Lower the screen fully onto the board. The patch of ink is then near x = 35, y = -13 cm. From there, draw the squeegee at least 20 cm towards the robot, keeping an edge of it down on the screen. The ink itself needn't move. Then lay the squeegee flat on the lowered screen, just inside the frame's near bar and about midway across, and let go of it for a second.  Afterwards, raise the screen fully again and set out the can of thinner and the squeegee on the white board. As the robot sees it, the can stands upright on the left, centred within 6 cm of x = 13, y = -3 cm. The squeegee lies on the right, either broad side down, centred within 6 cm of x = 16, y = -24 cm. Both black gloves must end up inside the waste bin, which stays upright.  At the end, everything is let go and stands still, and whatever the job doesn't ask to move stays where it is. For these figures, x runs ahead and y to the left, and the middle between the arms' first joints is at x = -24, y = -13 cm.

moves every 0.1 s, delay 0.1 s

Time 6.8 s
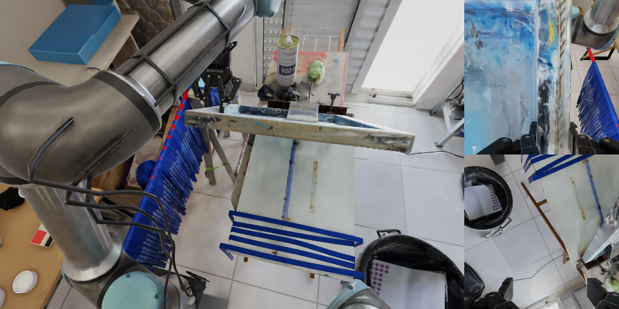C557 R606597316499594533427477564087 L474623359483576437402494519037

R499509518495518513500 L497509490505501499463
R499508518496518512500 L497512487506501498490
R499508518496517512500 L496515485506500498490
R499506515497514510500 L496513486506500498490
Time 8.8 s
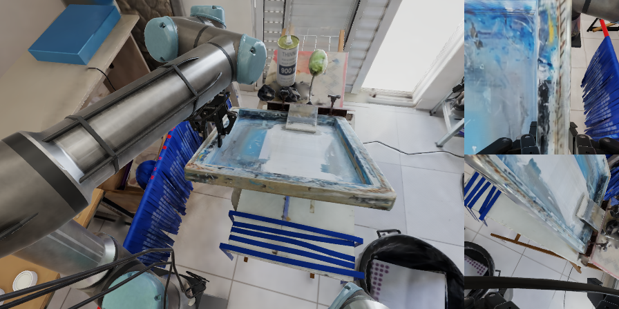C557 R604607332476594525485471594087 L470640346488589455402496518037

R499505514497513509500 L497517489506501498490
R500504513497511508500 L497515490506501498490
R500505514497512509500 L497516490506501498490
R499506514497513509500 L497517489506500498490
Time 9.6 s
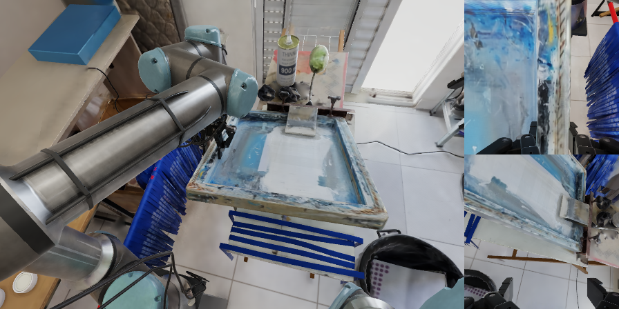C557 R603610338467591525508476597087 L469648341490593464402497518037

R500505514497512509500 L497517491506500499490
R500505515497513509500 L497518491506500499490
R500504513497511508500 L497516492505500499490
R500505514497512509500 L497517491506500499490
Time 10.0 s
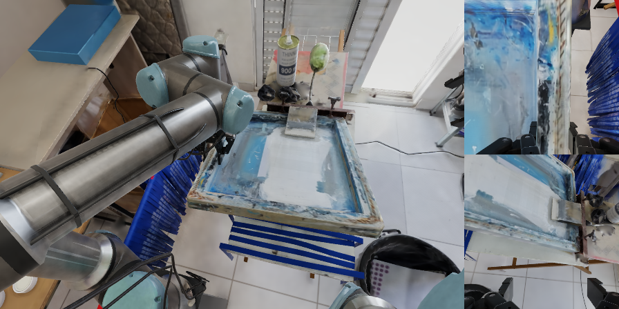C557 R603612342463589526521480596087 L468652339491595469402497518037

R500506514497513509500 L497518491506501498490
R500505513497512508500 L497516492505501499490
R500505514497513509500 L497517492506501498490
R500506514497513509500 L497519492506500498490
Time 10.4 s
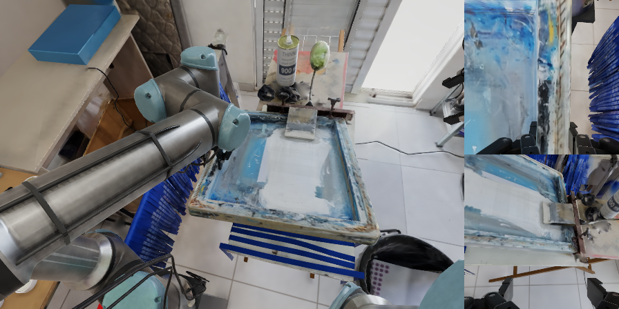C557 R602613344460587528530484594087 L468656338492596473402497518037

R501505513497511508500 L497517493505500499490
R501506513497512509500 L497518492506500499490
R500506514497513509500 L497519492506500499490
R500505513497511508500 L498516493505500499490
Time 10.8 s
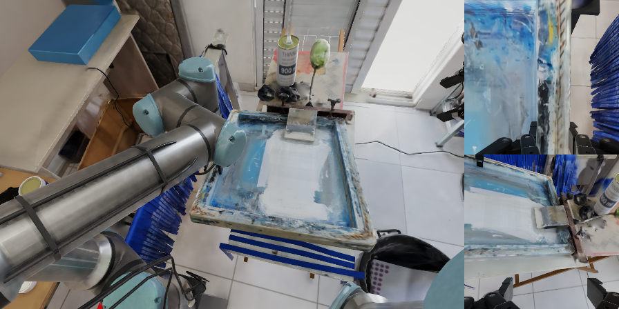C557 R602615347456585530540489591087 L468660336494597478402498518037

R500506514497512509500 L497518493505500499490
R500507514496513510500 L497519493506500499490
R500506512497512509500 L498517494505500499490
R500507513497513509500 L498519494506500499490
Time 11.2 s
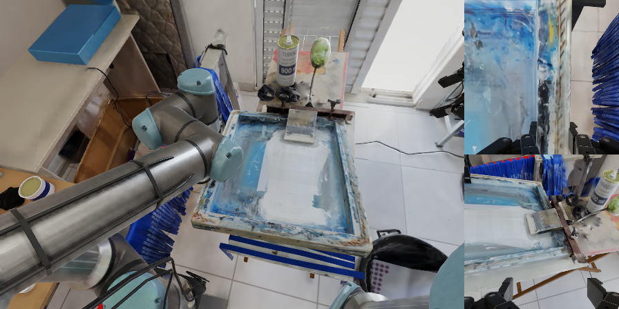C557 R602616351453582532551496586087 L467665335495598483402498517037

R499508513496513509500 L498520494506501499490
R499508511497511508500 L498517494505501499490
R499508512496512509500 L498518494505501498490
R499509513496513510500 L498520494506501498490
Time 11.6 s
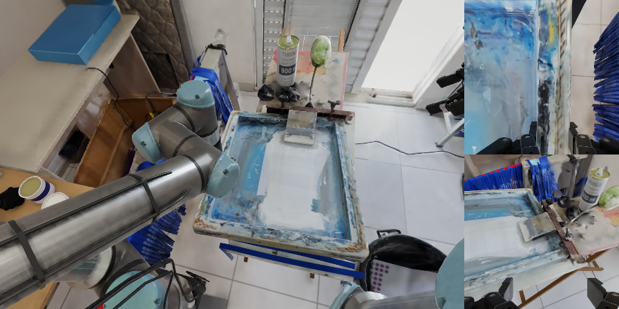C557 R602617354451580535559501581087 L467669334496599487402498518037

R499508512497511509500 L498517495505500499490
R499509513497512510500 L498519495506500499490
R499509513497513510500 L498520495506500499490
R499508512497512509500 L498518496505500499490
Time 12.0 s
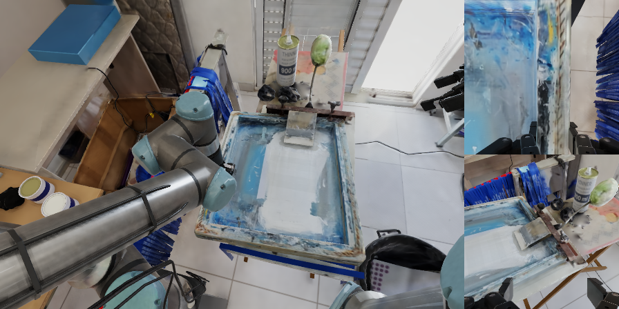C557 R602619357448577538567509574087 L467674333497600492402499518037

R499508512497512509500 L498518496505500499490
R499507512497511508500 L498517496505500499490
R499507511497511508500 L498517496505500499490
R500506509497509507500 L498514497504500499490
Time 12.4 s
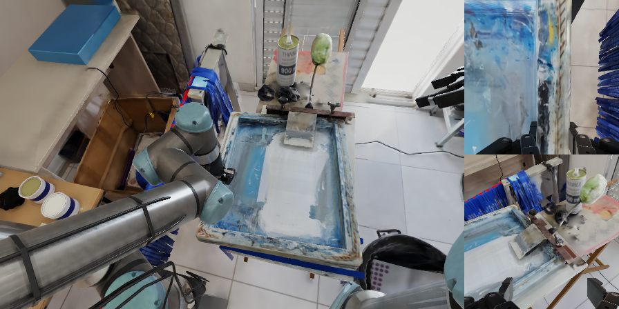C557 R601620360447574541572514568087 L467678332498600496402499517037

R499506508497508506500 L498513497504500499490
R499506508497508506500 L498513497503500499490
R499506508498507506500 L498513498503500499490
R499506508498507506500 L498512498503500499490
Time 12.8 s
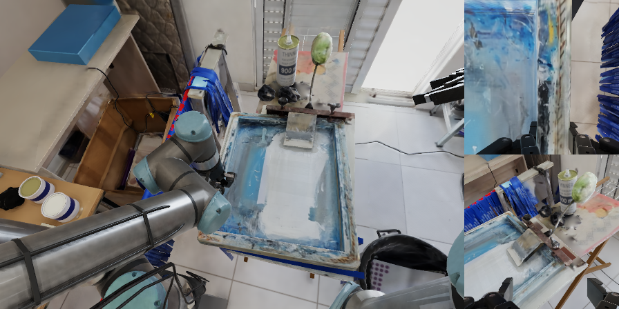C557 R601622362446572543576520561087 L467681332499600500402500517037

R499505507498507505500 L498512498
R499504505498505504500 L498511498503500500490
R499503503499503503500 L498510498
R499503501 L498509498
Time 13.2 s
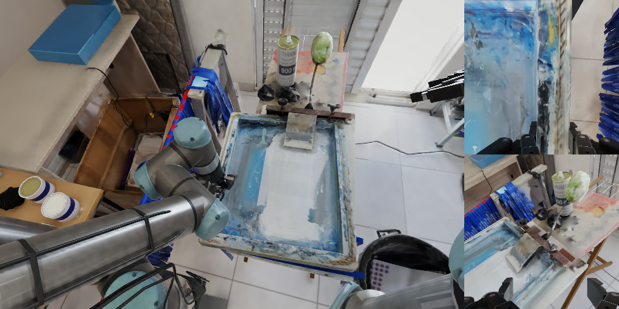C557 R601622363446571545578523558087 L466683332500600502401500517037

R499502501 L498508498502501500490
R500502500 L498508498
L498507499502501500490
L498507499
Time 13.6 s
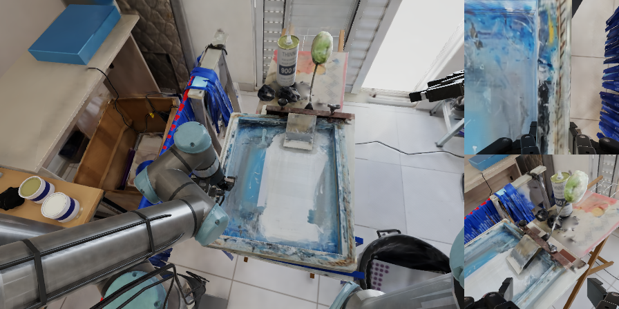C557 R601623364445571545578524557087 L466685331501600504402500517037

L498506499
L498506499
L498506499501500500490
L498505499
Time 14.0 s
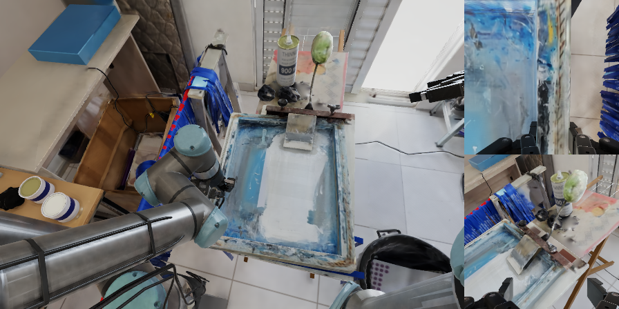C557 R601623364445571545578524557087 L466686331501600504402500518037

L498505499
L499504499502500500490
L499505499
L498505499
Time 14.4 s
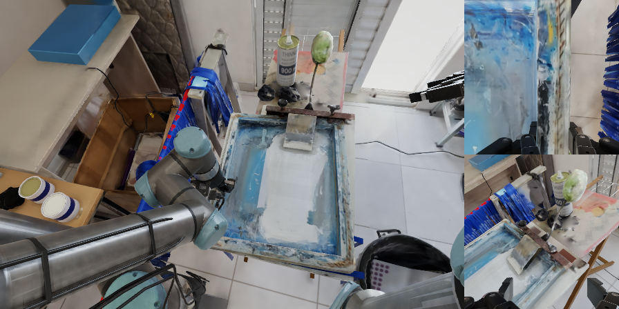C557 R601623364445571545578524557087 L466687331501600505402500518037

L498505499
L498505499
L498504499
R500499500 L498503499501500501520
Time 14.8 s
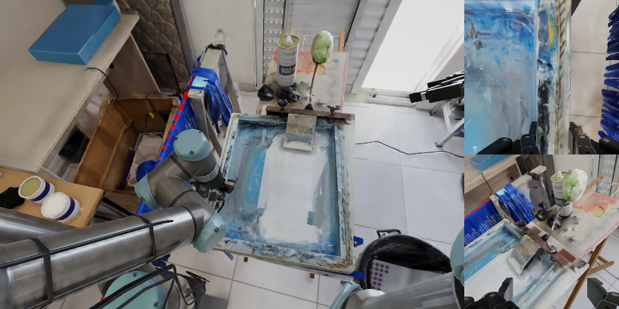C557 R601623363445571545578524557087 L466688331501600506402500518037

L499502499501500501520
L499502499501500501520
L499501499500500500520
L499501499500500500516
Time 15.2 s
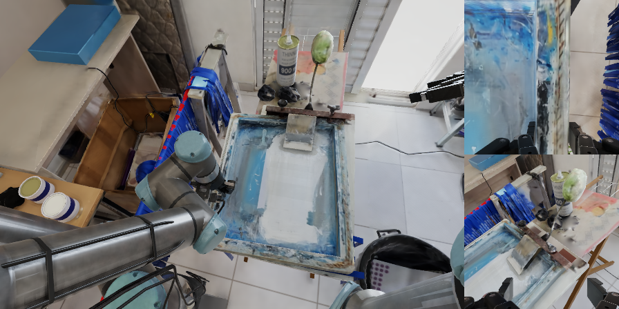C557 R601623363445571545578524557087 L466688331501600507402499517055

hold
hold
hold
hold
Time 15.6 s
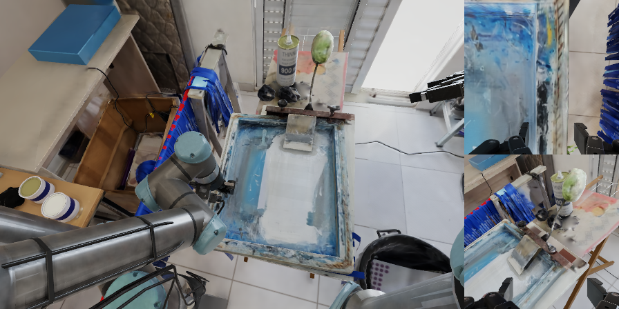C557 R601623363445571545578524557087 L466688331501600507402500517057

hold
hold
hold
hold
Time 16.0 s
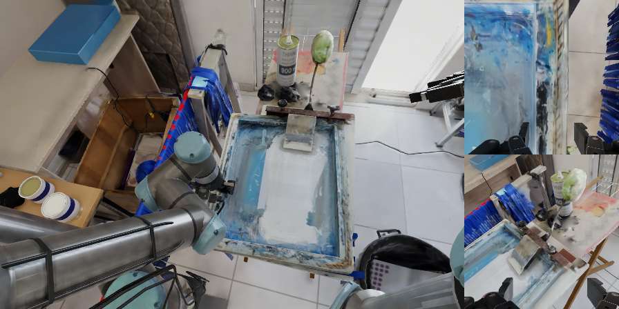C557 R601623363445571545578524557087 L466688331501600507402500517057

hold
hold
hold
hold
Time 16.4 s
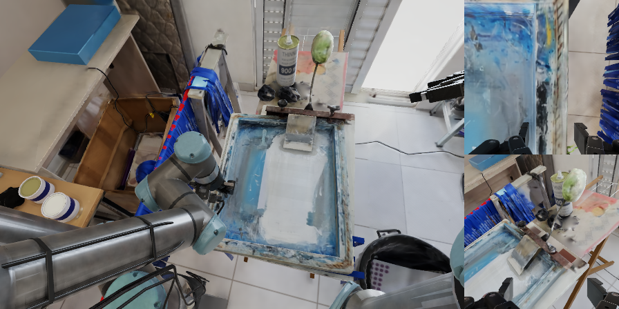C557 R601623363445571545578524557087 L466688331501600507402500517057

hold
hold
hold
hold
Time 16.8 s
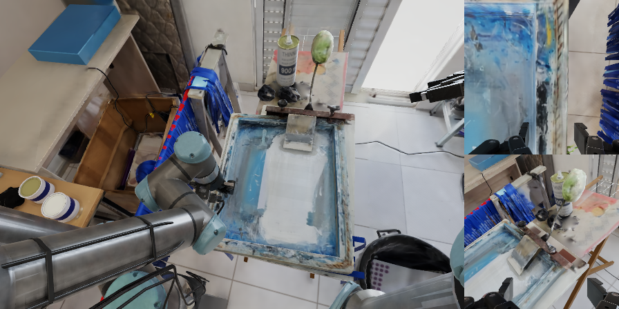C557 R601623363445571545578524557087 L466688331501600507402500517057

hold
hold
hold
hold
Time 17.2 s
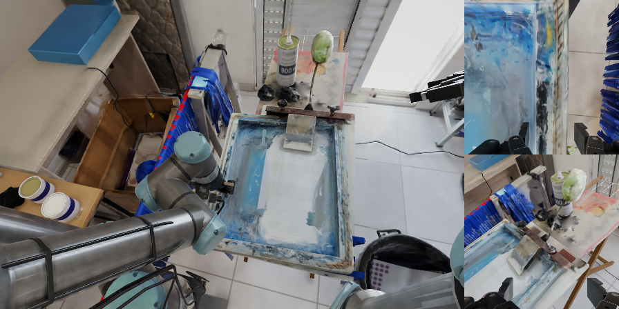C557 R601623363445571545578524557087 L466688331501600507402500517057

hold
hold
hold
hold
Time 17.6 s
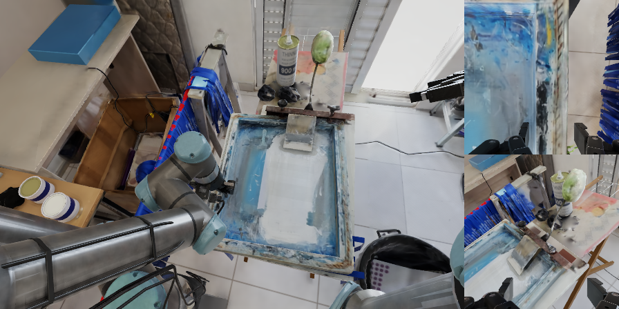C557 R601623363445571545578524557087 L466688331501600507402500517057

hold
hold
hold
hold
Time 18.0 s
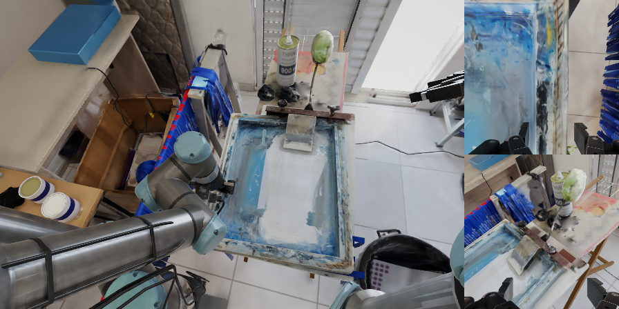C557 R601623363445571545578524557087 L466688331501600507402500517057

hold
hold
hold
hold
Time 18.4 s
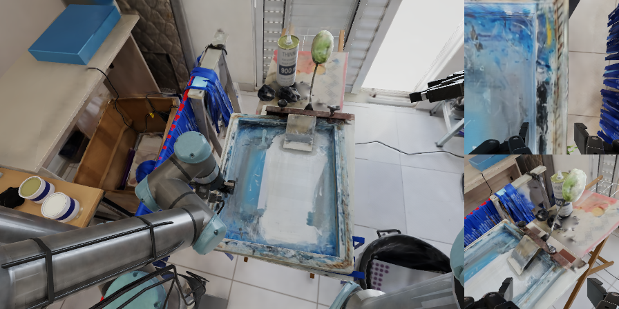C557 R601623364445571545578524557087 L466688331501600507402500517057

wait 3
R498502502499501500500
R492509508497502502500
R484519516495504505500
R473532525491505508500
R460545532488507512500
R447557538485509515500
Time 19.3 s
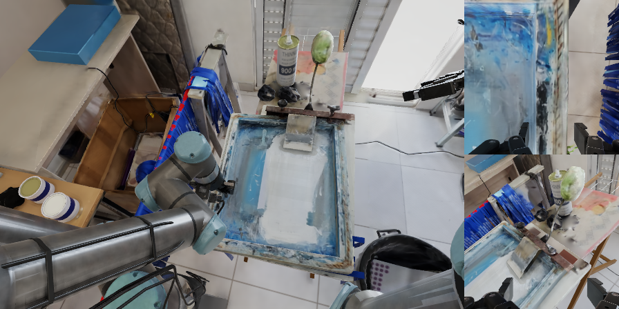C557 R596629369443570543579532552087 L466688331501600507402500517057

R435566541482510516500
R425574541479511517500
R416578538477511518500
R411580533476511517500
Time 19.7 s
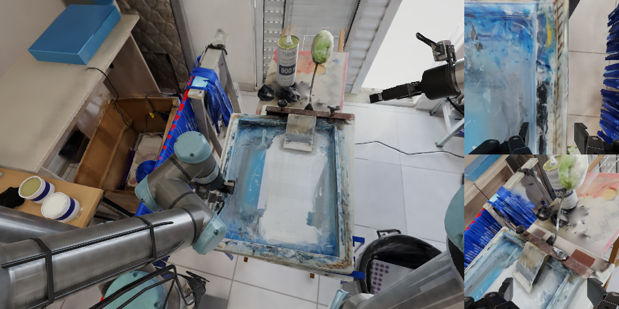C557 R582643378438569538578548541087 L466688331501600507402500517057

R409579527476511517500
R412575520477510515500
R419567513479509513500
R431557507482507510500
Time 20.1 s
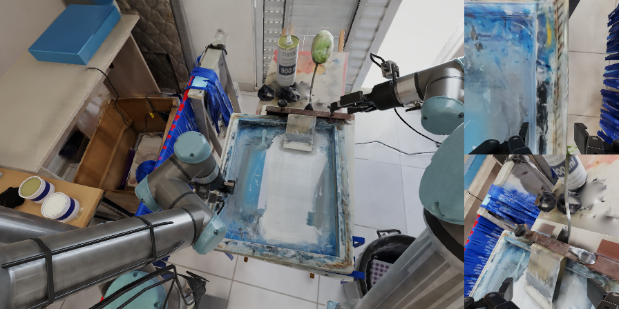C557 R561661385432567531573564523087 L466688331501600507402500517057

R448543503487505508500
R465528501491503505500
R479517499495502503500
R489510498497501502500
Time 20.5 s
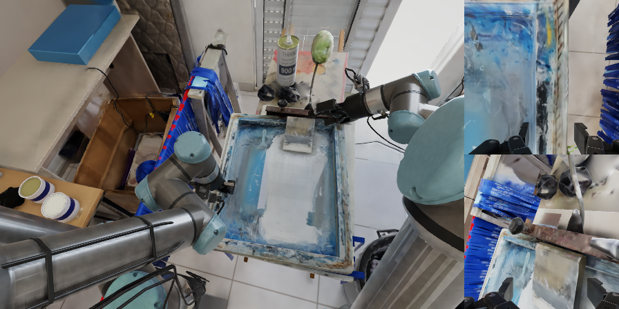C557 R549670386429565527570570513087 L466688331501600507402500517057

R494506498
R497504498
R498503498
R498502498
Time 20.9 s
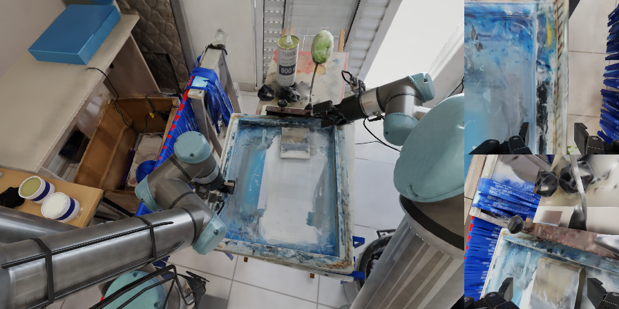C557 R548671386429565526570571512087 L466688331501600507402500517057

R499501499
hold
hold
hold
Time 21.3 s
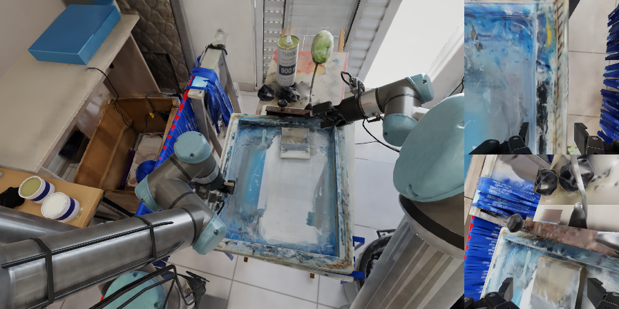C557 R548671386429565526569571512087 L466688331501600507402500517057

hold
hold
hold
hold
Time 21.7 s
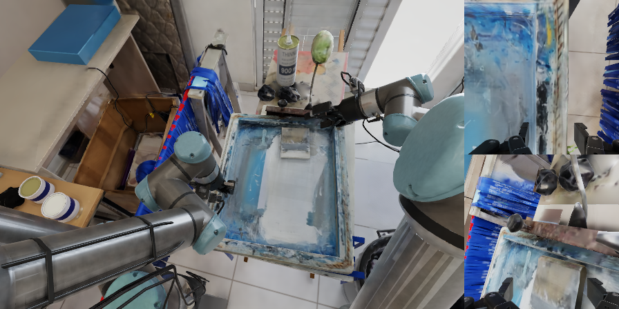C557 R548671386429565526569571512087 L466688331501600507402500517057

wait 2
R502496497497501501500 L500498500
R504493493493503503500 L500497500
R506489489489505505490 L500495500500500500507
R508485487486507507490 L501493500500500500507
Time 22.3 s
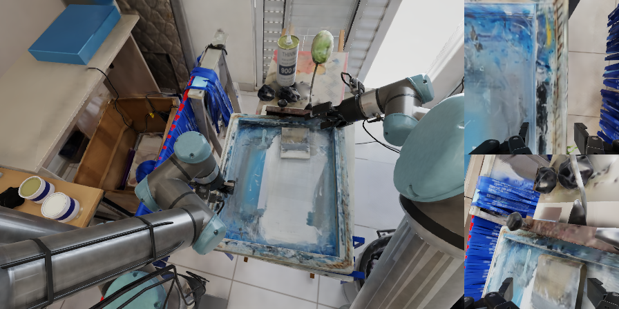C557 R548671384428565524568573509087 L466688331501600507402500517057

R509484486486507507490 L501492501500500500507
R509483485485507508490 L501492501500500500510
R509483485485507508491 L501492501500500500505
R508483486485507508494 L501492501
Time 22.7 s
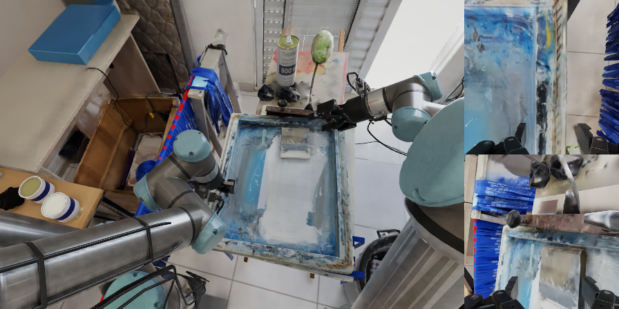C557 R550668380425563520564577495077 L466687331501600507402499518064

R507486489488506506494 L501494501
R506487490488506506487 L501494501500500500505
R506488491489506506492 L500494500
R506489491489506506493 L500494500
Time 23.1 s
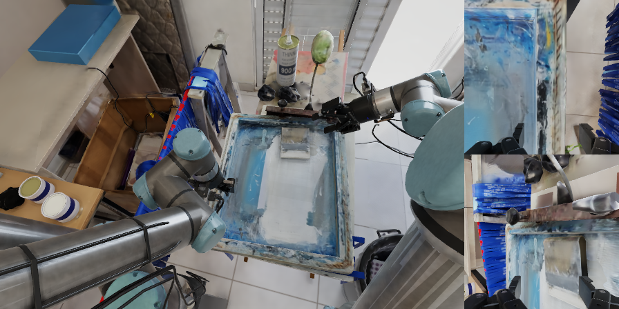C557 R551665377423561517559579483071 L466685331501600507402499518067

R506489492489505506493 L500494500
R506490492489505506495 L501494501
R505490492489505506500 L501494501
R505491493489505506500 L501494501
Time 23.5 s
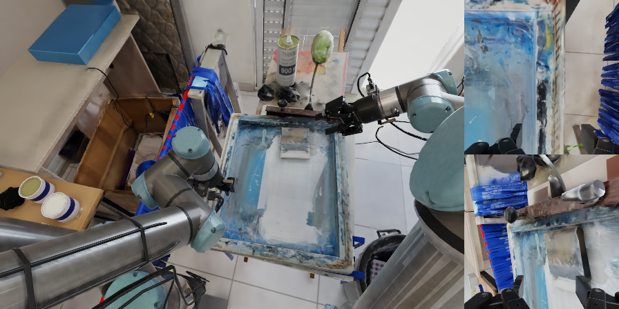C557 R553663375420558515553580472064 L466684331500600506402499518072

R505492494489505505500 L501494501
R504493495491505504500 L500495501
R504494496491505504500 L500495501501500499516
R504495496491505505500 L500495501501500500516
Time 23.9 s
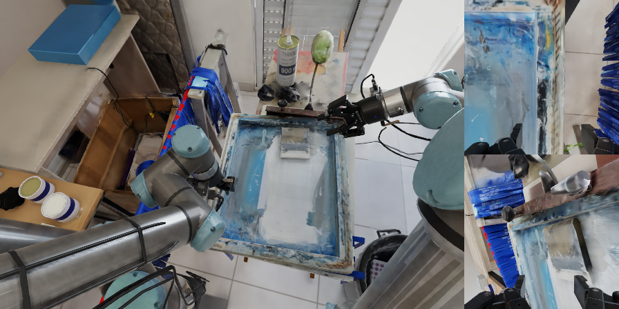C557 R554662373418556513549579463061 L466683331501600507402499518072

R504495496491505505500 L500495501500500500516
R504495496491505505500 L500495500500500500516
R503497497491504505500 L501495500
R503498497491504504500 L501495500
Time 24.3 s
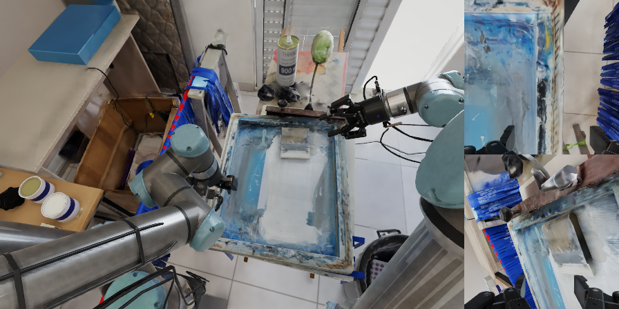C557 R554661372417554512544578455061 L466682331501600507402499518087

R503499498491504504500 L501495500
R503499498491504504500 L501495500
R502499498491505505500 L501495501
R502500499491505505500 L501495501
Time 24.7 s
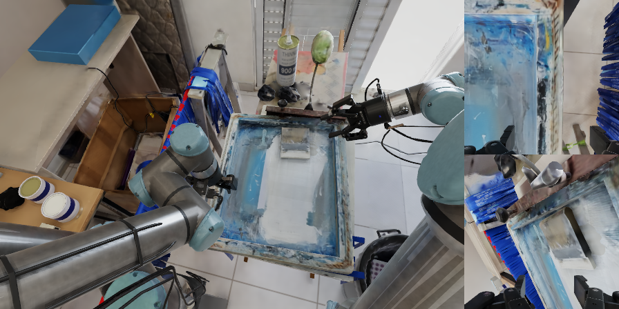C557 R555661371415552511540576449061 L466681331501600507402499518087

R502500499493504504500 L501496501
R502500499493504504500 L500496501
R502500499492504504500 L500495500
R502500499492504504500 L500495500
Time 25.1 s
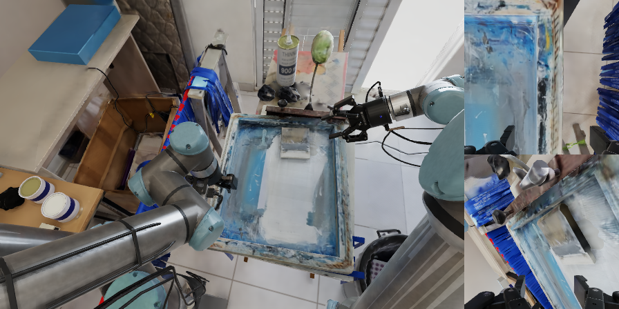C557 R555661370414549510535573441061 L466680331501600507402499518087

R503500499491504504500 L500495500
R503500499491504505500 L500495501
R502500499493503504500 L501496501
R502499500495502503500 L501497501
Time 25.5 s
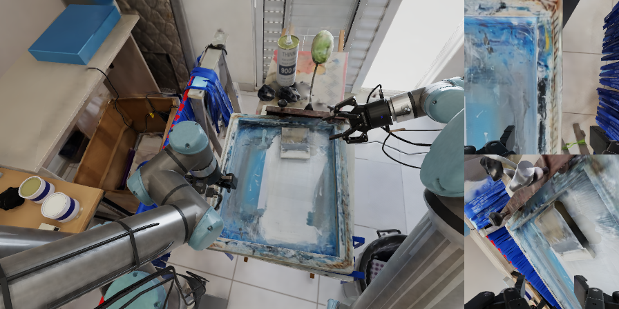C557 R555661370412547509531570436061 L466679331501600507402499518087

R501499501497502502500 L501497501
L500498500
hold
hold
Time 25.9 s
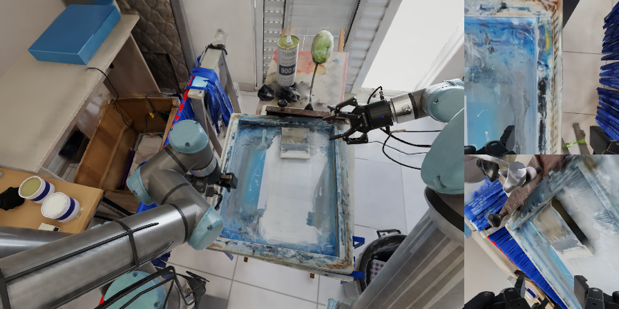C557 R555661369412546509529569434061 L466679331501600507402499518087

L502499502500501500500
L506498505501505500500
L514497511502510501500
L522496518502516501500
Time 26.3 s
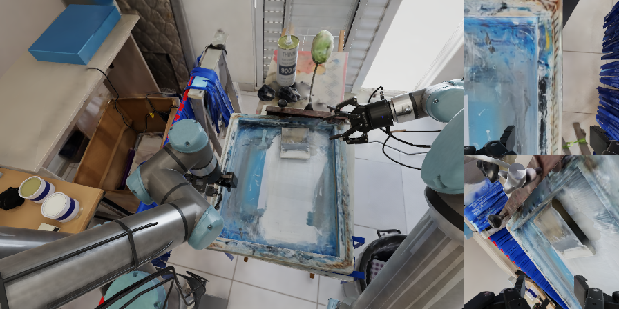C557 R555661370412546510528569433061 L467678332501600507402499521087

L532494525503523502500
L542494532504529503500
L551494538505535504500
L559495542506540504500
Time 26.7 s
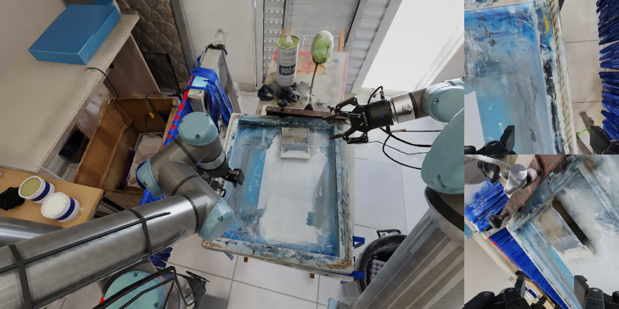C557 R556661370412546510528569433061 L476676339501599510409496542087

L566496545506544505500
L572499547506547506500
L577501547507549507500
L581505547507550507500
